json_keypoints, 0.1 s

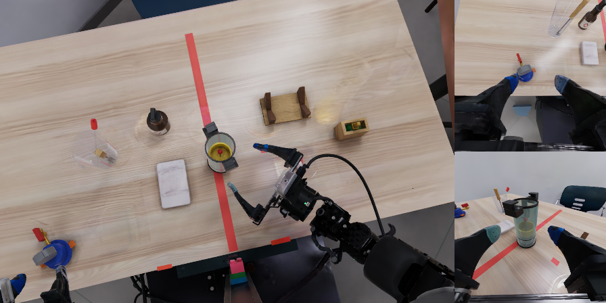R 257 -46 97, 72 69 -6, 69 -72 0, 87. L 136 350 131, 73 -6 -68, -1 -100 7, 66. Camera 148 15 779, 21 -5 -98, -21 -98 1
{"right": {"points": [170.6, -129.0, 104.8, 219.8, -7.4, 97.1, 294.1, -84.7, 97.3]}, "left": {"points": [48.5, 357.1, 213.0, 135.4, 307.4, 133.9, 136.2, 393.5, 127.8]}}

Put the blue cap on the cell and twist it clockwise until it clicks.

{"right": {"points": [170.8, -129.0, 104.9, 219.6, -7.0, 97.3, 294.7, -85.2, 97.4]}, "left": {"points": [31.1, 348.0, 201.6, 121.4, 298.5, 126.1, 121.6, 385.5, 119.8]}}
